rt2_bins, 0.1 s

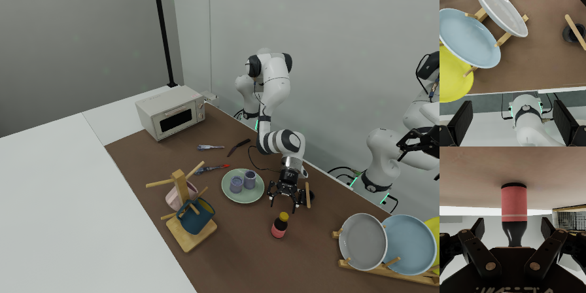R 524 217 72, 80 43 -41, -47 88 2, 82. L 297 458 350, 0 0 -100, -8 -100 0, 87. Camera 993 370 787, -49 -56 -66, -75 66 0

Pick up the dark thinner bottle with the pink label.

0 128 128 128 128 128 128 16 128 128 128 128 128 128 2
